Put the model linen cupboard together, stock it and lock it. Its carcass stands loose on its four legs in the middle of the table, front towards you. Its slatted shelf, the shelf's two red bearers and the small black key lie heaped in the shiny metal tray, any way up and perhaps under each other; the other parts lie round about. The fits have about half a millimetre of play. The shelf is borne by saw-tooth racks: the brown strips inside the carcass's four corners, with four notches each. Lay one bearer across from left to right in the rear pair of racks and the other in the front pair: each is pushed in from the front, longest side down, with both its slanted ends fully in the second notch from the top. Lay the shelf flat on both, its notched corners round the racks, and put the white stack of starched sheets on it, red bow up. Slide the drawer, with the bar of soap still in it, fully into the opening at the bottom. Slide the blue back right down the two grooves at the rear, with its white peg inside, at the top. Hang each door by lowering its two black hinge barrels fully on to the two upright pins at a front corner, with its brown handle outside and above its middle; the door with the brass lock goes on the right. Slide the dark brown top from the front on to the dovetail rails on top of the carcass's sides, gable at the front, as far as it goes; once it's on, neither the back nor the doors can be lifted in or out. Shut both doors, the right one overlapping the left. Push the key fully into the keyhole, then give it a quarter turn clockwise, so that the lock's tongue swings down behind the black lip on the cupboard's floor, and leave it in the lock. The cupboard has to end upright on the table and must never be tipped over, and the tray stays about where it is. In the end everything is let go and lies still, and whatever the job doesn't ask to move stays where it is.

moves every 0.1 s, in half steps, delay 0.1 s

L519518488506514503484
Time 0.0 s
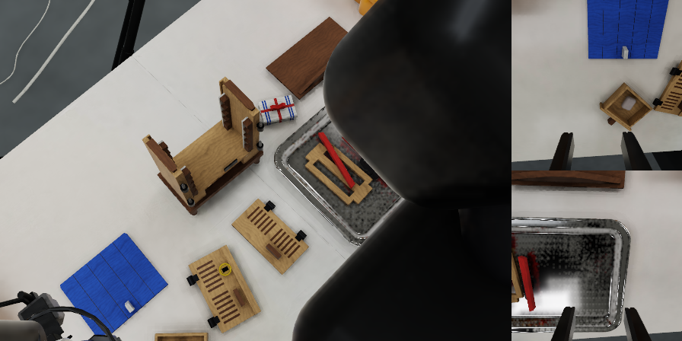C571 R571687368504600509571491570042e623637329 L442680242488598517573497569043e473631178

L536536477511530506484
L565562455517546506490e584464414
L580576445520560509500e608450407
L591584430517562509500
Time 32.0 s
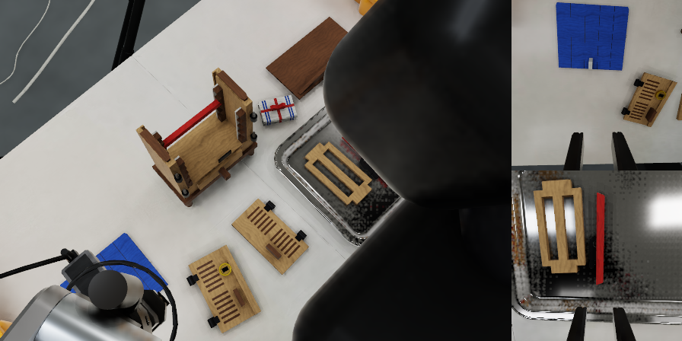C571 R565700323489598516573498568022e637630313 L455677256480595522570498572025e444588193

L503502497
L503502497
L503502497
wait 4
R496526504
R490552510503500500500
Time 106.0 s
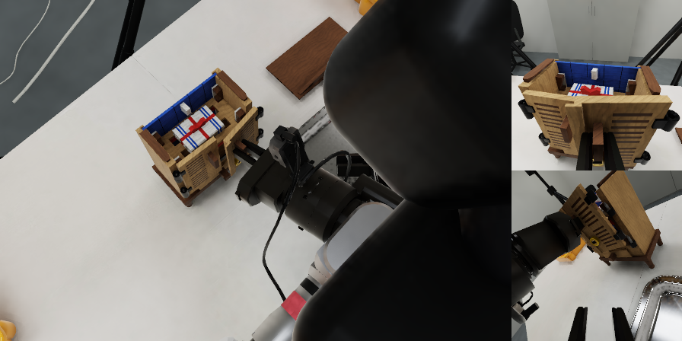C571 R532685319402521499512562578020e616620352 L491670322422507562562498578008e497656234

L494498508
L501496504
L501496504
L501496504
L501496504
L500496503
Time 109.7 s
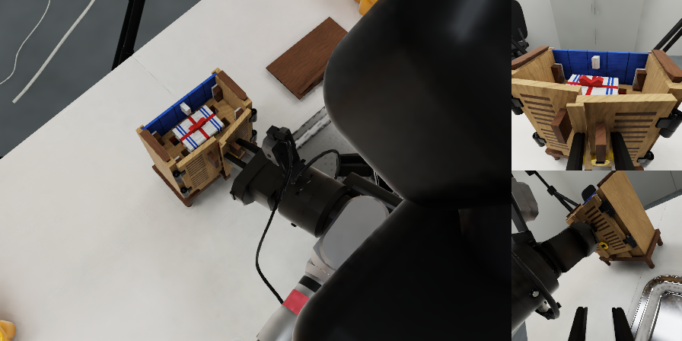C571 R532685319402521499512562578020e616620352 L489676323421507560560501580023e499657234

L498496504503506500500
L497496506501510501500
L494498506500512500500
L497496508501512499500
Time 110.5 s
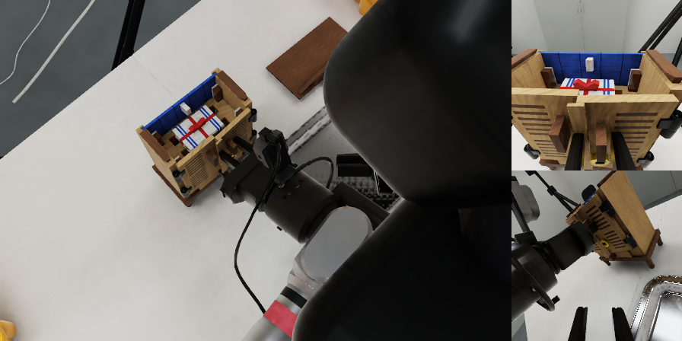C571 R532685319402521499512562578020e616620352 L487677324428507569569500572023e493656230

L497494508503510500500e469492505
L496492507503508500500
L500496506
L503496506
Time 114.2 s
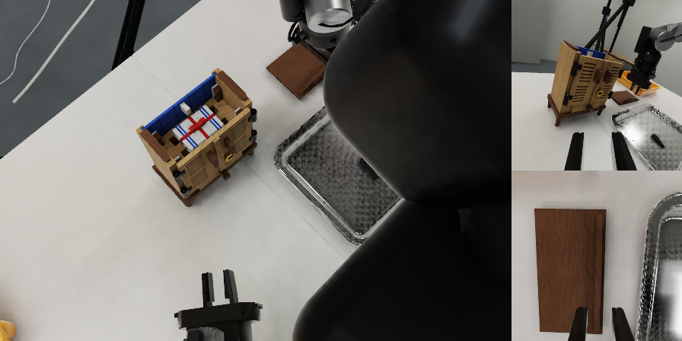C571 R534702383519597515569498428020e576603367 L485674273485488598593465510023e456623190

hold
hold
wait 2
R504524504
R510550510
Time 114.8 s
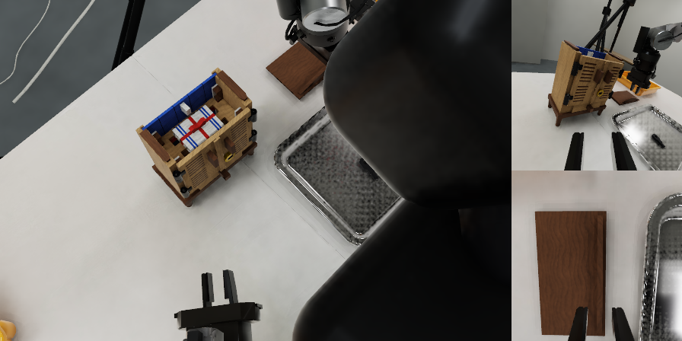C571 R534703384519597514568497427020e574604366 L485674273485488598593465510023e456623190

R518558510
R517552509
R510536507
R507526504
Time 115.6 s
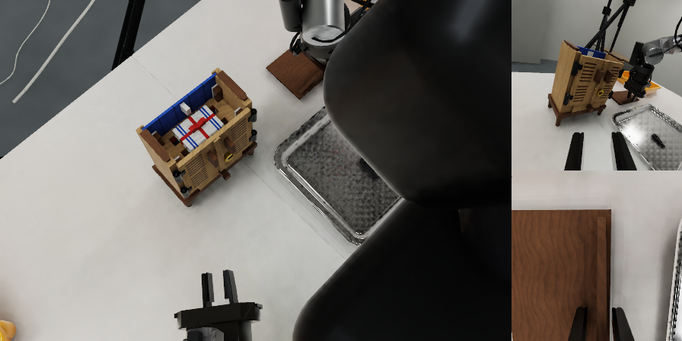C571 R537716387519597514568497427015e572612363 L485674273485488598593465510023e456623190

R501502501500500500492
R501502501500500500494
R501502501500500500493
R503502500500500500493
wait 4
R503472500
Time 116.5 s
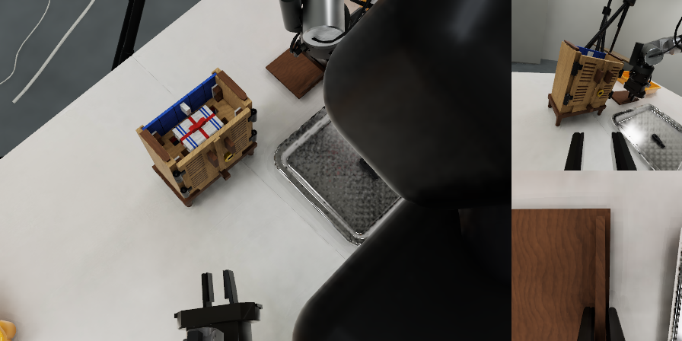C571 R537716387519597514569497427008e573610364 L485674273485488598593465510023e456623190

R503440500
R502396493
R502370482
R502360468
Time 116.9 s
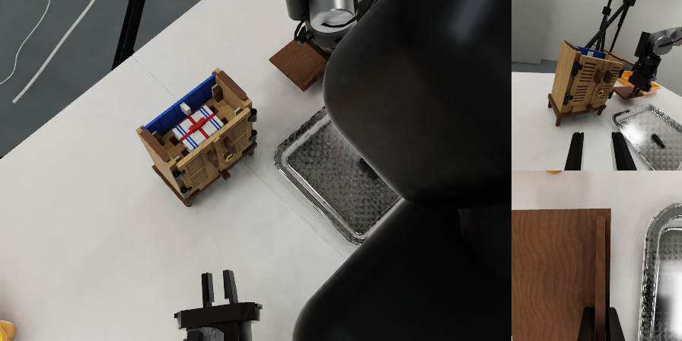C571 R539702385520597514568496427008e578603367 L485674273485488598593465510023e456623190

R504360458e551434510
R494368442e538448505
R487378429
R469394410
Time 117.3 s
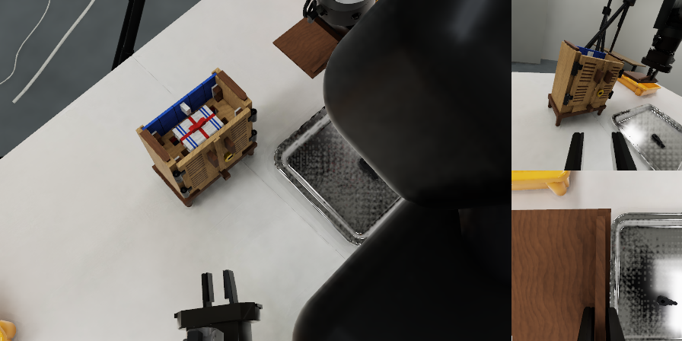C571 R539675374520597514568496427008e585590369 L485674273485488598593465510023e456623190

R458406402
R444428387
R437444383
R430462378
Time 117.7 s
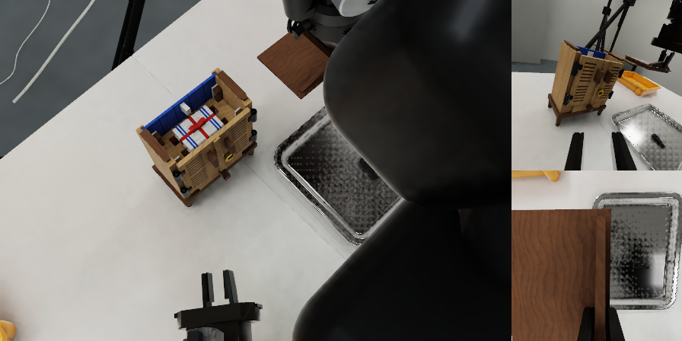C571 R531659353520597514567496426008e576586368 L485674273485488598593465510023e456623190

R428474378
R425486378
R423494380
R425502381e384492425
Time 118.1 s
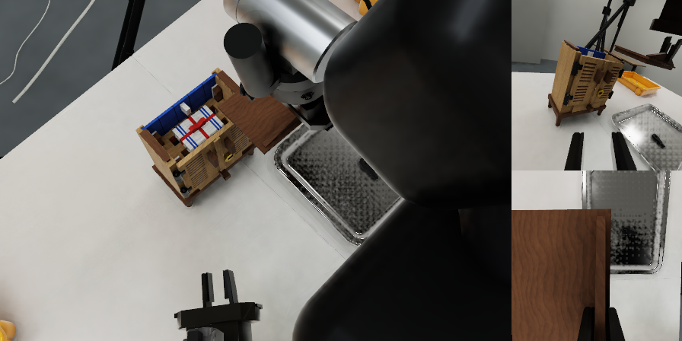C571 R516655328519597514568497427008e552588361 L485674273485488598593465510023e456623190

R426506382501500501494e393484414
R437508414
R449512441
R461516485499500499494
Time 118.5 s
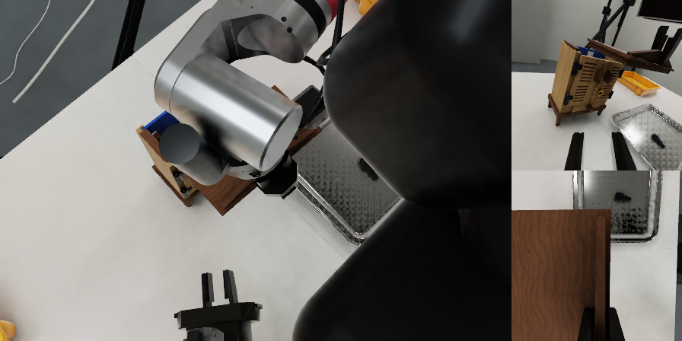C571 R503656307519597514568497427008e533587347 L485674273485488598593465510023e456623190

R469520511e490490487
R484514518e499486499
R494502508
hold
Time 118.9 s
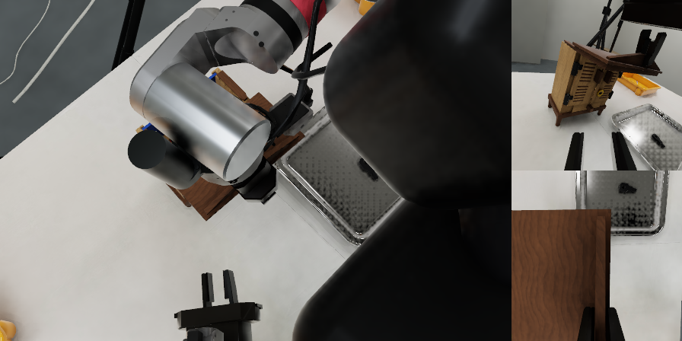C571 R498660307520597513568496427008e530587343 L485674273485488598593465510023e456623190

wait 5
R498504504503500503494
R496508510504500504494
R494508511
R496506510
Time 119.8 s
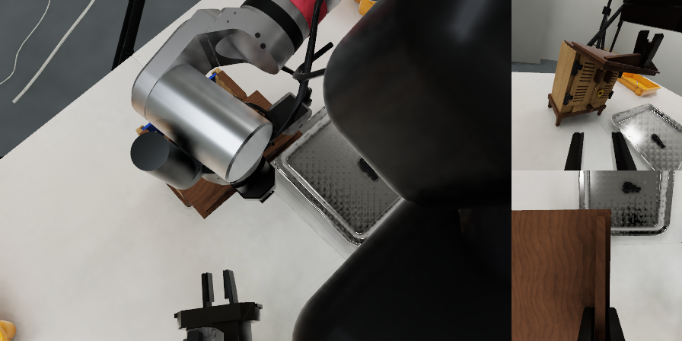C571 R497660309518597515568498427008e530587343 L485674273485488598593465510023e456623190

R496504507
R497502506
R497502503e497490497
R496500501e496488496
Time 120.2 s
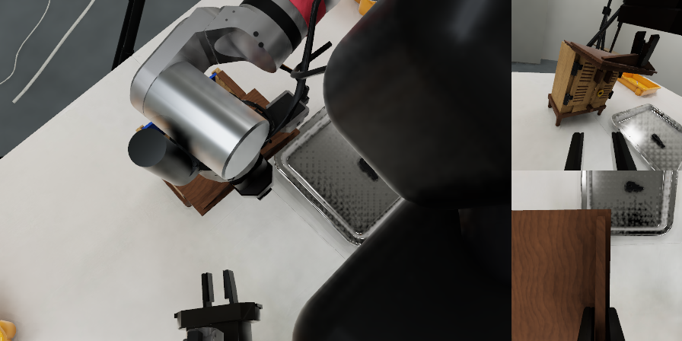C571 R496661309518597515568499427008e531587343 L485674273485488598593465510023e456623190

R496500501
R497500500503500500494
R496500498
R496498498
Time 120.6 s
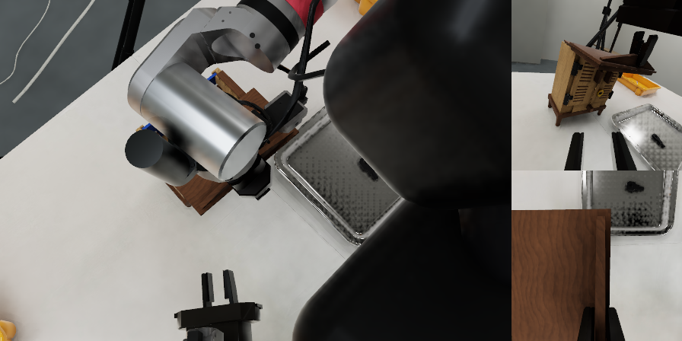C571 R496661310518597515568499427008e530586342 L485674273485488598593465510023e456623190

R494498503
R494498508
R496498507
R496500504
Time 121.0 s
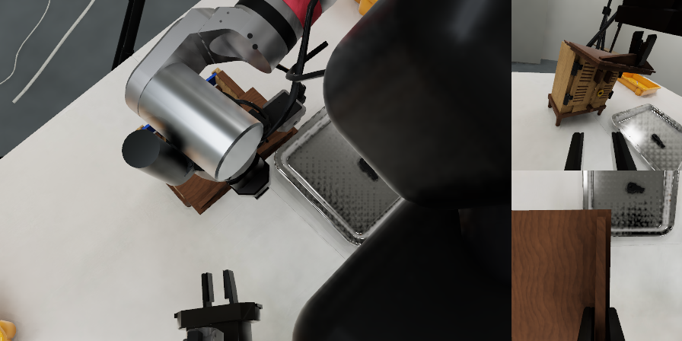C571 R495661310518597516568499427008e530586342 L485674273485488598593465510023e456623190

hold
hold
R493500507500502503509
R488500514
R483500519
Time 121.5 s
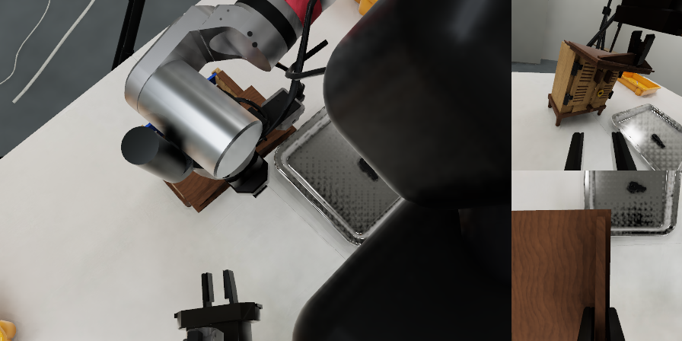C571 R494661311518597516568500427008e530585342 L485674273485488598593465510023e456623190

R480500522
R477500525
R477500525
R477500528
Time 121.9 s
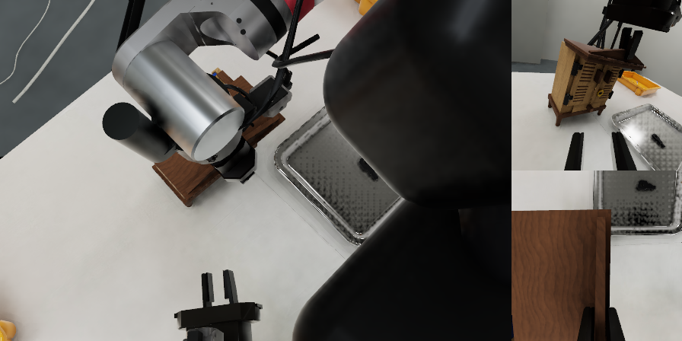C571 R490661316517597515568500426008e530585342 L485674273485488598593465510023e456623190

R477502528
R480502525
R483502522
R487502515
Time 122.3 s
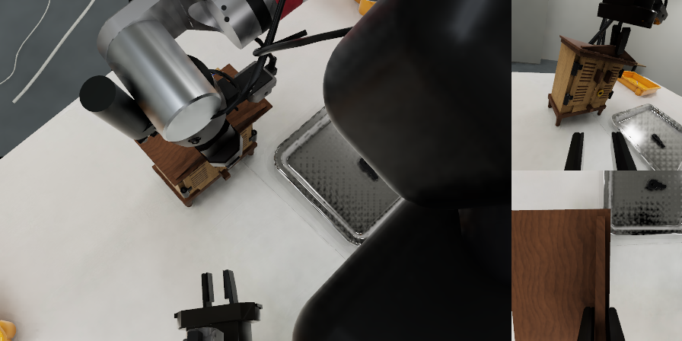C571 R485661321517597515568500426008e529586342 L485674273485488598593465510023e456623190

R493502510
R496502507
R497502508
R498502504
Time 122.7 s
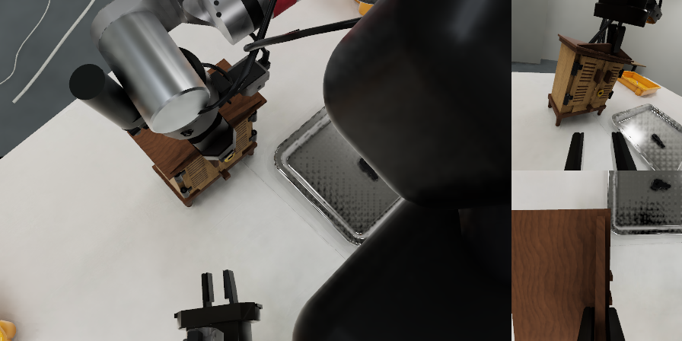C571 R483661323517597515568500426008e529586341 L485674273485488598593465510023e456623190

hold
hold
hold
R500500503501500499515
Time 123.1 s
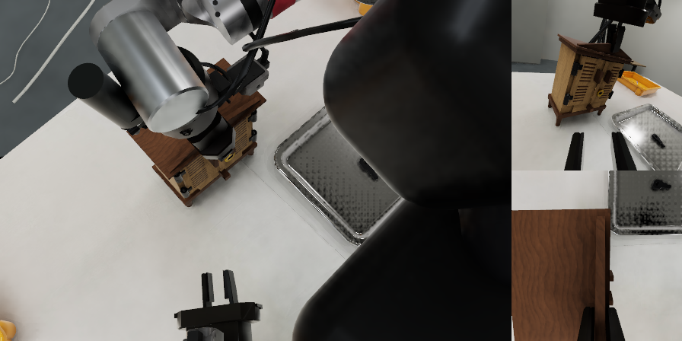C571 R483661323517597515568500426008e529586341 L485674273485488598593465510023e456623190

R501502501501500499515
R503472500500500500510
R504442502
R549454514493520493511
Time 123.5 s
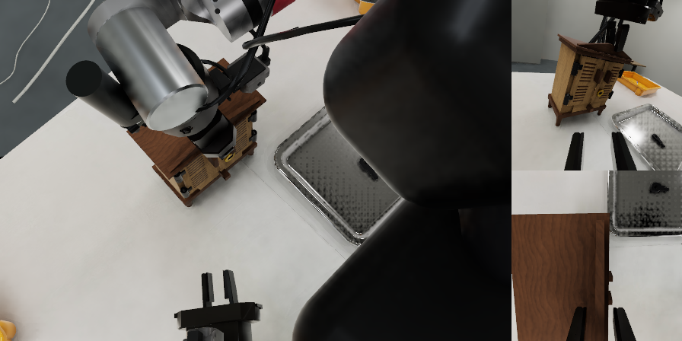C571 R484657323518597516567500426022e530585342 L485674273485488598593465510023e456623190

R600488523488540484511
R628520535485552478507
R631534532485556478500
R625554529485560476500
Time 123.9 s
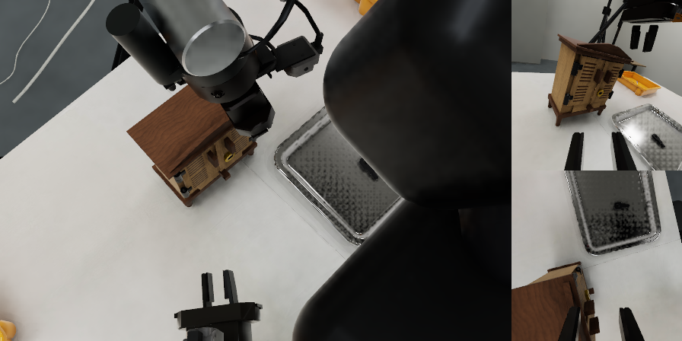C571 R506657329531595498537486408033e543585354 L485674273485488598593465510023e456623190

R617566526484564474500
R603580521485566470500
R592586515488566467500
R578594509491566464500
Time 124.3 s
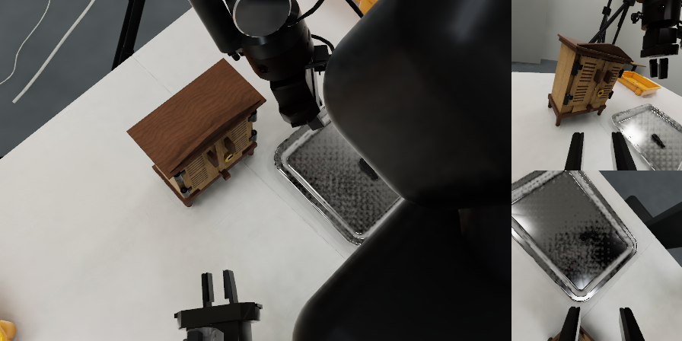C571 R525670333541587474495474404033e557593363 L485674273485488598593465510023e456623190

R571598507494568465500
R569600500497568462500
R571600499497566459500
R569596494498564460500
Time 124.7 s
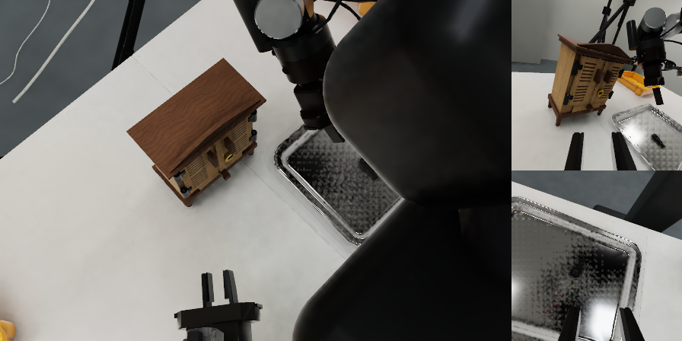C571 R540692334544573447439481423033e564608362 L485674273485488598593465510023e456623190

R569592494501562460500
R555570494501546469500
R540550495500532477500
R516522496500516489500
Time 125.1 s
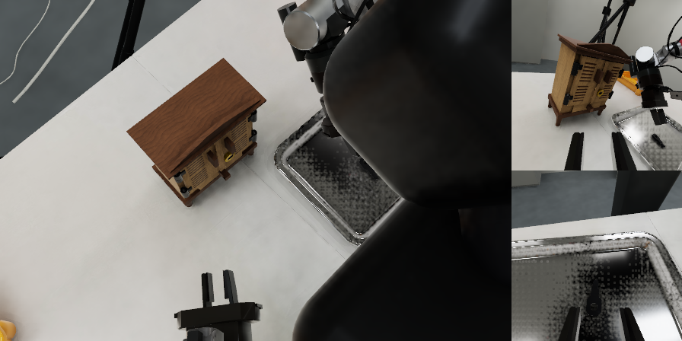C571 R551706334538565434414498449033e568618359 L485674273485488598593465510023e456623190

R509508497499506496500
hold
hold
hold
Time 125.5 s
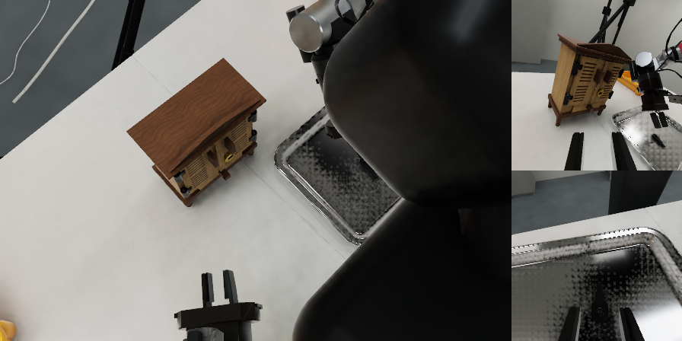C571 R552707334538564433413500451033e568620358 L485674273485488598593465510023e456623190

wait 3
R506516492500498500500
R512534483500496500500
R512540486
R506536494
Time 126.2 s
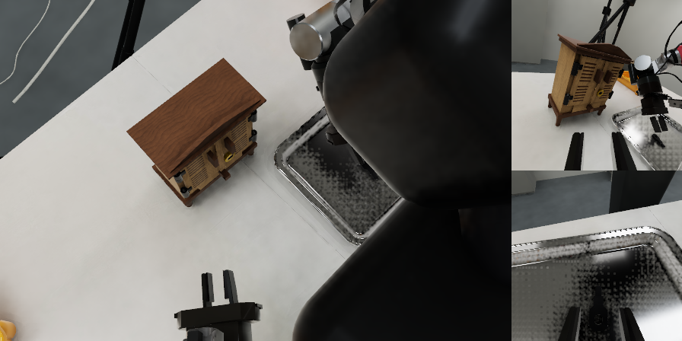C571 R553711332538563433414499450033e567623356 L485674273485488598593465510023e456623190

R501528499
R504520499
R504516502
R503516500
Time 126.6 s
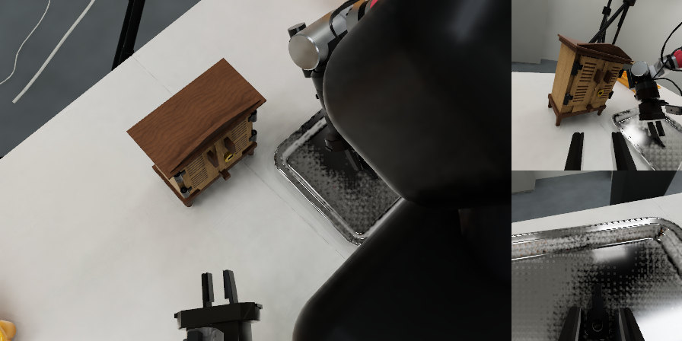C571 R553716331538564433414499450033e565627353 L485674273485488598593465510023e456623190

R503510500501498499467
R503504500501498499467
R501500501501500499480
R501500501500500500480
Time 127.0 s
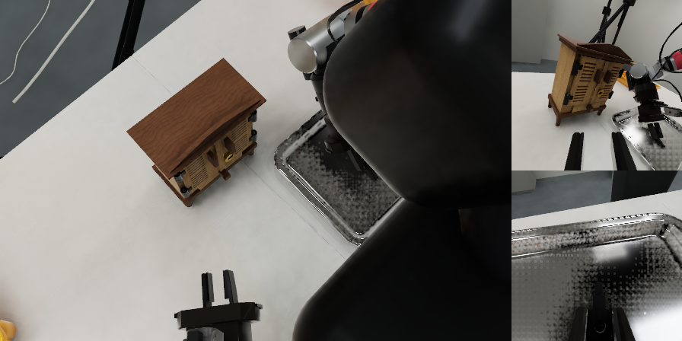C571 R554718331539564433414499449021e564629351 L485674273485488598593465510023e456623190

R501500501500498500480
hold
hold
hold
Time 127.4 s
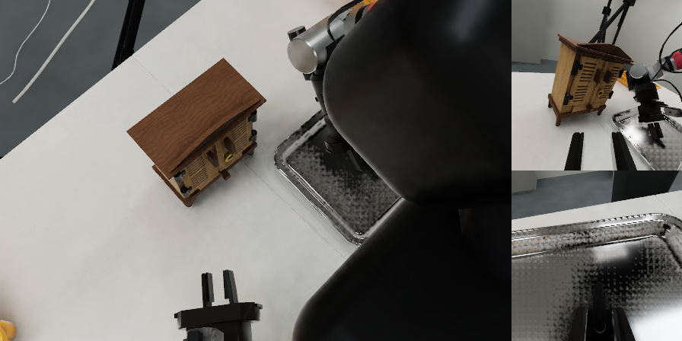C571 R554718331539563433414499449021e564628352 L485674273485488598593465510023e456623190

hold
R500470503
R499440501
R489432505500480523490
R477438502499462542490
R469458502499452554490
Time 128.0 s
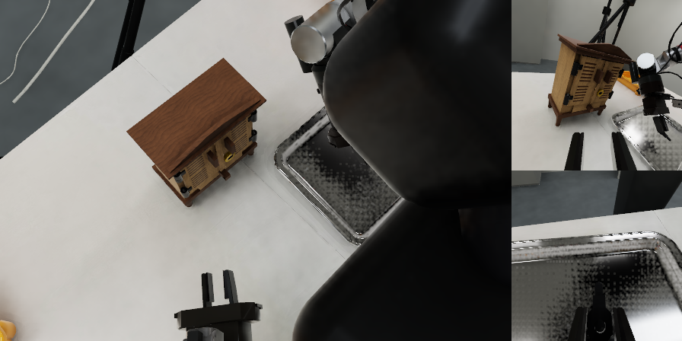C571 R553707331539567437420492441021e570619359 L485674273485488598593465510023e456623190

R466478502499448559490
R466488499499446559490
R467486501499446559490
R466486499500446558490
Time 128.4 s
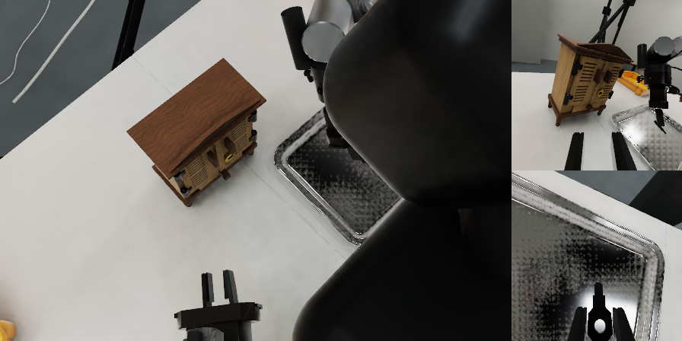C571 R546703332530582450457465417021e577610365 L485674273485488598593465510023e456623190

R467486501500448558490e545486507
R468488498499446557490e545492504
R470490498502444554490
R470494495506440552490
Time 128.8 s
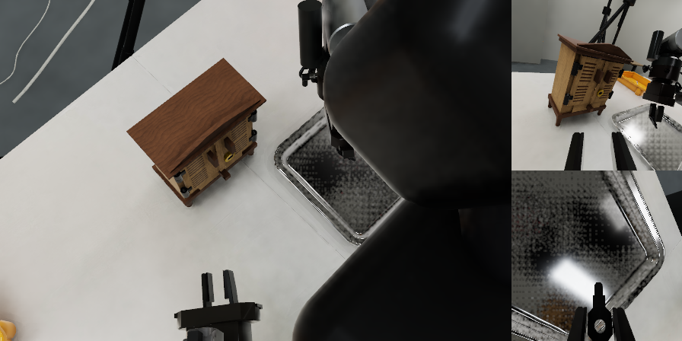C571 R540701332512591459511458410021e584606366 L485674273485488598593465510023e456623190

R475496494509440550490
R478498491513438546490
R479500492519436543490
R482504490522436540490e524508496
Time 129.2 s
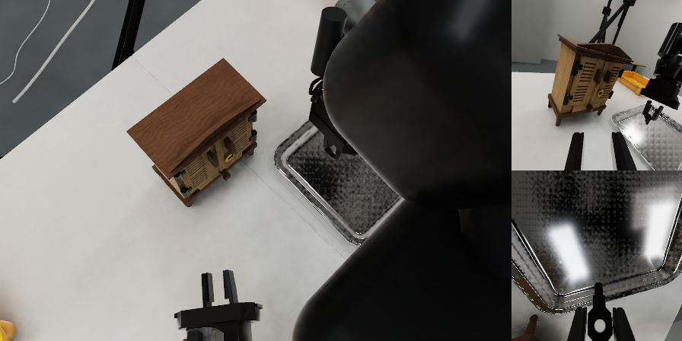C571 R534701331495595469562479424021e589604367 L485674273485488598593465510023e456623190

R483506488523436539490e527514493
R482504484526438539490
R480502485530438537490
R481502483536442529490
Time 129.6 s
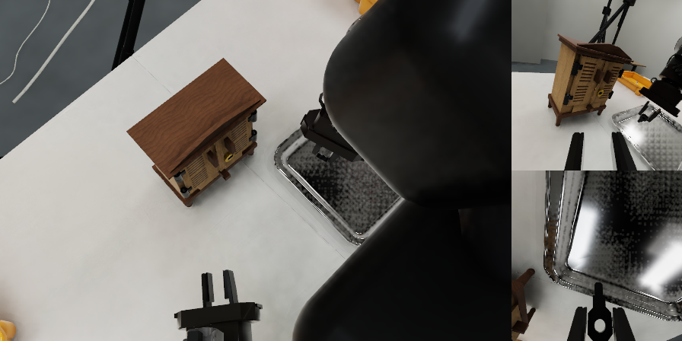C571 R529701330479596483591513461021e592606366 L485674273485488598593465510023e456623190

R479500481543444525490
R475496477550450521490
R475494477553458518490
R471490473556464515490e472582463
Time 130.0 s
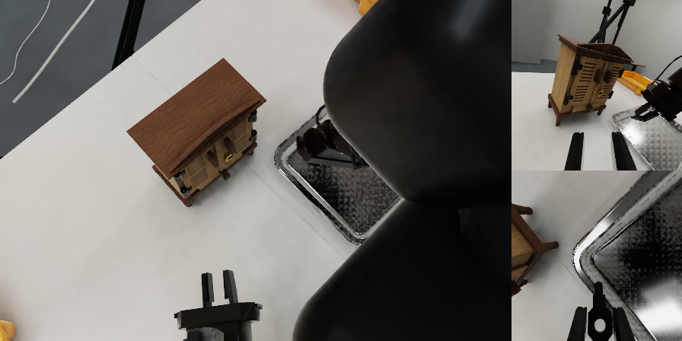C571 R524701328464593506593535507021e590614363 L485674273485488598593465510023e456623190

R474490473559468513490e463588453
R464488465559470507490
R453484465562470504490
R424470459562470498490
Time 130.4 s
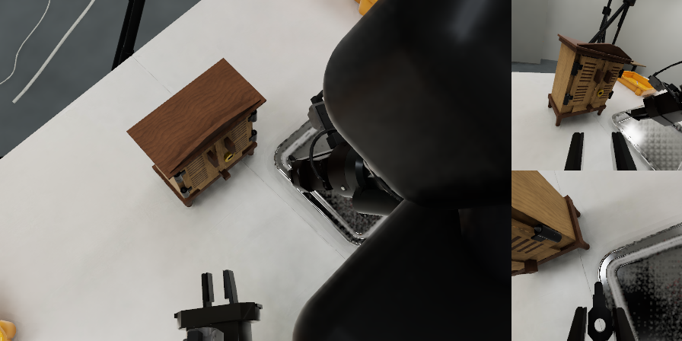C571 R515698323452578540583528548021e577631351 L485674273485488598593465510023e456623190

R408462450561472489490
R408460458547480488490e403536416
R421468470534488489490e435522432
R446484499519496493490
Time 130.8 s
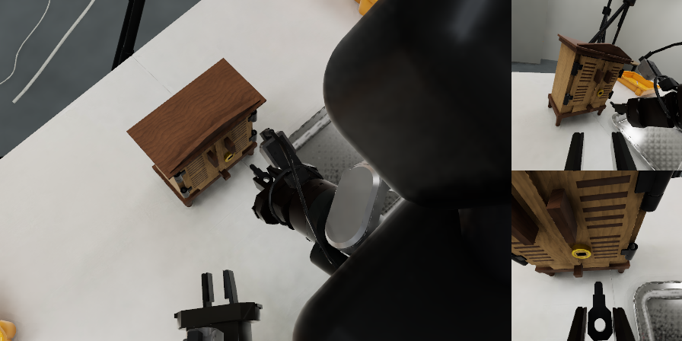C571 R500691316450566556576502565021e560638339 L485674273485488598593465510023e456623190

R459492515507498499490
R480498517
R494500508
hold
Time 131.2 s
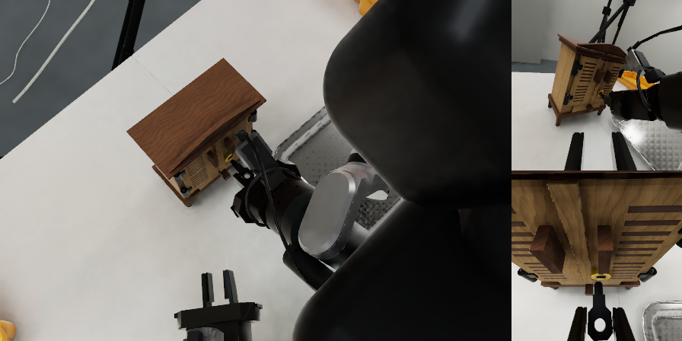C571 R493690317450563559575498566021e555638336 L485674273485488598593465510023e456623190

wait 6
R500500500501502501490
hold
R501498499
R500498500503502500490
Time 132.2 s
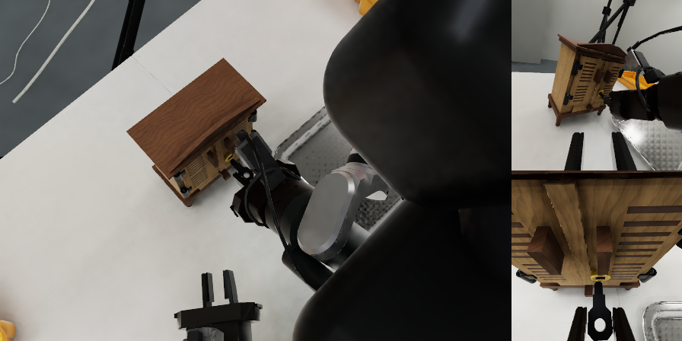C571 R493690318450563560576498565021e555638335 L485674273485488598593465510023e456623190

Re510514487
R499500499501502501490e513516488
R501502501
R499498501501504501490
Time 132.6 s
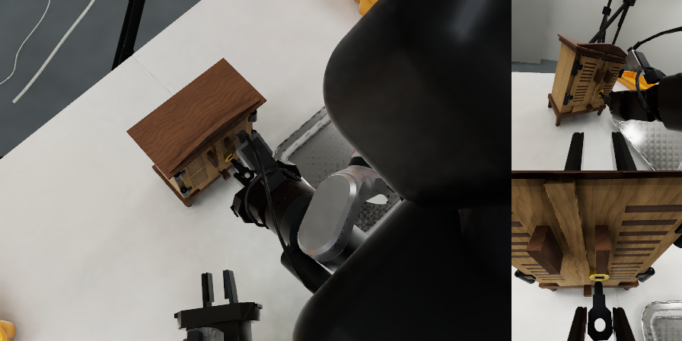C571 R494690318451562561576497564021e556640334 L485674273485488598593465510023e456623190

hold
R499498501503504500490
Re517518486
R498500504e520518486
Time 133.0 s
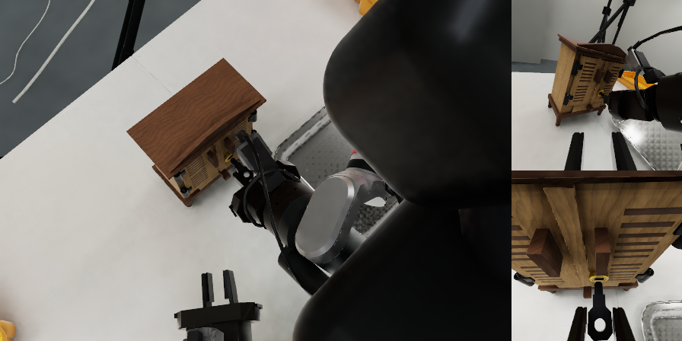C571 R493689318452561563577497563021e556640333 L485674273485488598593465510023e456623190

R500504503
R496500507
R494498508
R494498508
